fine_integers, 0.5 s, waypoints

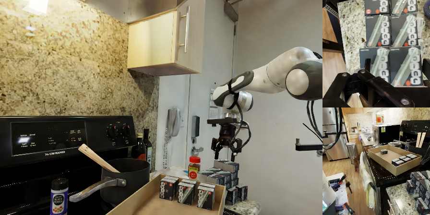R 479 -408 97, 1 39 -92, 93 -34 -14, 79. Camera 330 532 325, 46 -89 0, -89 -46 5
47908,-40760,9715,-23068,-15720,-3312,7852

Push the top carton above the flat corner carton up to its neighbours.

49692,-38601,15052,-23583,-16466,-1795,6366
